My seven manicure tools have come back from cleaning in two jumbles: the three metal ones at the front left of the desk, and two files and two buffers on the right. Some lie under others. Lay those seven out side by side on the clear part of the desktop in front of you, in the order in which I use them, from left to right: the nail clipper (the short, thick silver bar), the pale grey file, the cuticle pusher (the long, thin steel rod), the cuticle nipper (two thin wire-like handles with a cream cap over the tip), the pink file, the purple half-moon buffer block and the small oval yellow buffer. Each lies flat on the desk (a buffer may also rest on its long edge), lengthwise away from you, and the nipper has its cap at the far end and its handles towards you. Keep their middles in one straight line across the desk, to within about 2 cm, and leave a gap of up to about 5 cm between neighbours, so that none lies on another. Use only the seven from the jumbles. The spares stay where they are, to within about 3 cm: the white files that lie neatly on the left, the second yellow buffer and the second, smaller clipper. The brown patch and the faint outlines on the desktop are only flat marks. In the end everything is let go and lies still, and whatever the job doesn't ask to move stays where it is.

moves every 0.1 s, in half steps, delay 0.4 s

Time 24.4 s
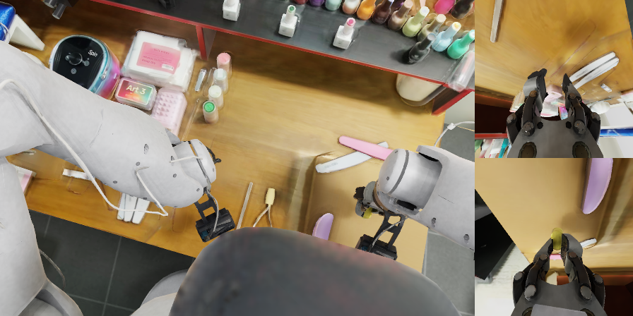C576 R565722277500600496406501533014e596596241 L466719294495600509416501446027e433586286

R492506489 L357504520497442496500
L361512520497446496500e439502461
L367520519499448496500e453510471
L395524514500460498500
L425526510500472498500
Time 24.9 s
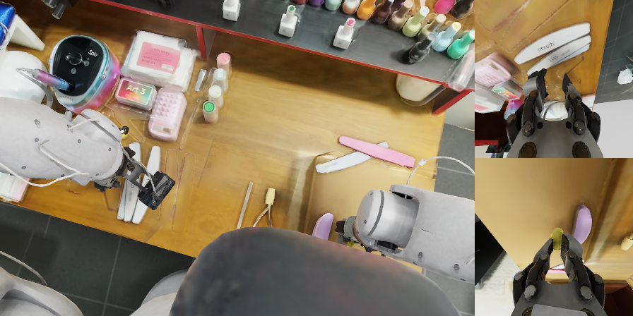C576 R559726267499600494404501528014e597598241 L431719297498600502453500412027e409585277

L462516504500486500500
L484506499
L496502501
hold
hold
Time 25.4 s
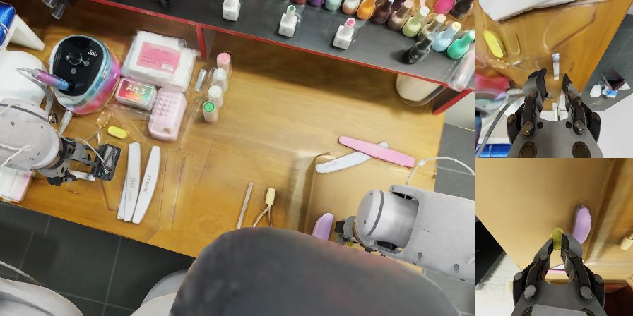C576 R559726267499600494404500528014e597598241 L409724300500600500482500402027e399587272

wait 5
R500508500 L500514498
R500516502 L502530498
R500532502 L501540494
R500542502 L501540496
R502538498 L500532498
R502528500 L500524498
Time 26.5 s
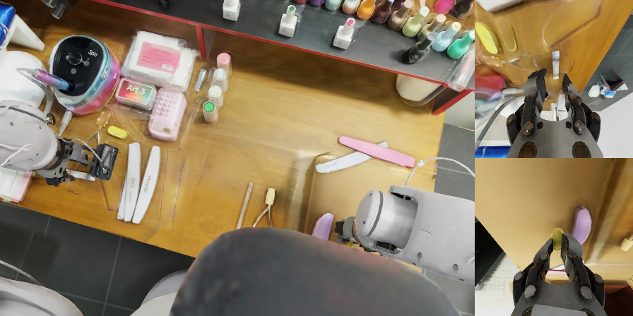C576 R559727266499600494404500528014e597600242 L408727300500600501482501402027e398590274

R500518502 L500514500
R501510504 L500510498
R501504504 L500506500
R501502504 L500504500
hold
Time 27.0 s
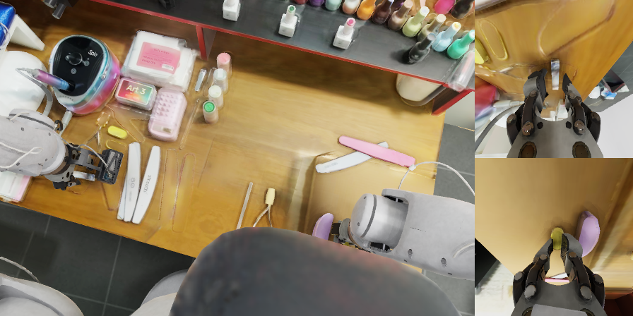C576 R559735266498600494404500528014e597605245 L408734300500600500482500402027e396596277

hold
hold
hold
hold
hold
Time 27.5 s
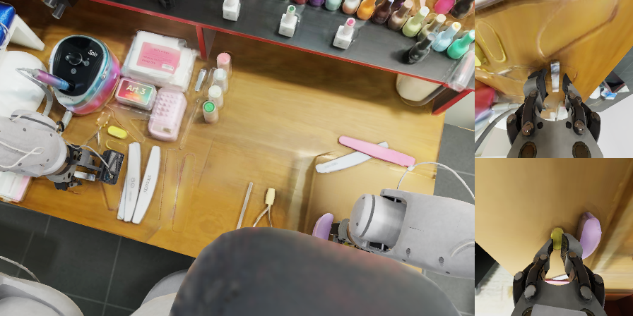C576 R559735266498600494404500528014e597606246 L409735300500600500482500402027e396597277

hold
R502500500500500500514 L500500500500498500472
R500500500500500500513 L500500500500498500472
R500500500500500500510 L500500500500500500485
L500500500500500500488
L500500500500500500488
L500500500500500500488
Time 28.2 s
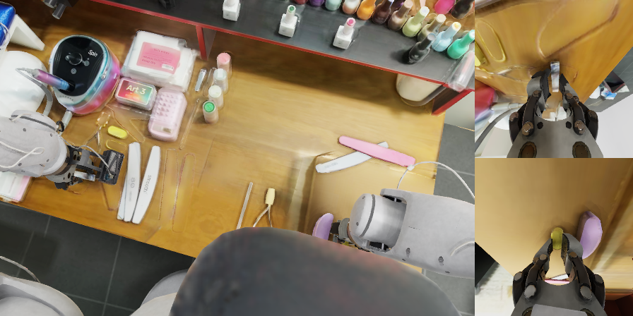C576 R559736267499600494404500528024e597606246 L408735300500600500483500402012e396597277

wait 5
R500486500500500500518 L500484500
R500470500500500500518 L500468500
R505442507502506500511 L512440498500506498490
R508422515502514500500 L522420497500514498490
R528432548504544499500 L566430492502544500490
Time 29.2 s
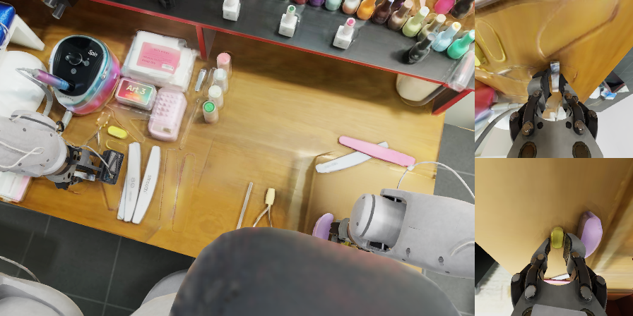C576 R559735267499600494404500528031e597604245 L408734300500600500483500402013e397595276

R545448578504570499500 L603452484502570502490
R555472593506578497500 L628476476500582500490
R553488595506578497500e497508509 L628492478500584500490
R552500587502578500500e483510523 L629500472498584500490
R558502588501578496500 L629500472498584500490e600498543
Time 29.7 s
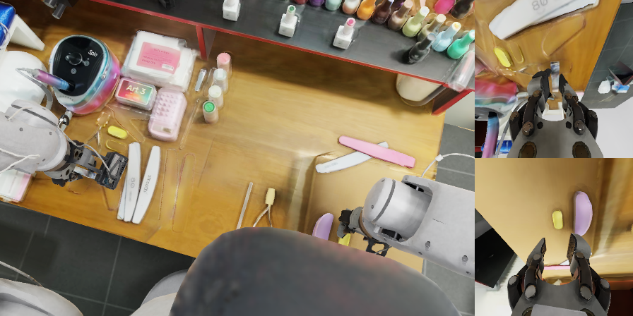C576 R564721274498600494416501555042e599598240 L421720298500600501454501411013e404585274

R558504586501578494500 L629504472498584500490e611498539
R556508584501576496500 L627506472498584500490
R553516579499572496500 L621516473498580500490
R552524575499570494500 L616526478500576500490
R539528557499552496500 L586532483498556502490
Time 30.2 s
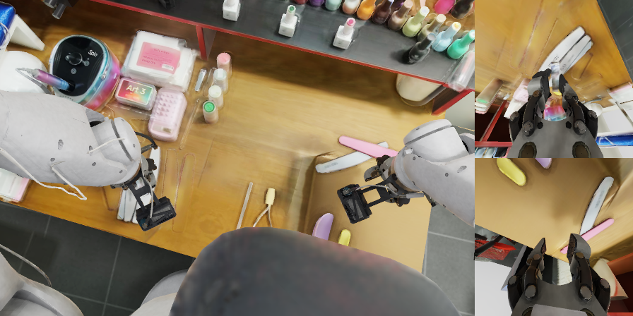C576 R577719297497600499476500597042e597602243 L454719294501600501405501468013e424583282

R529526542499536496500 L559530487498538502490e576524508
R513516520500518498500 L525518494500520500490e543512501
R503506506 L506506497500506500490
hold
hold
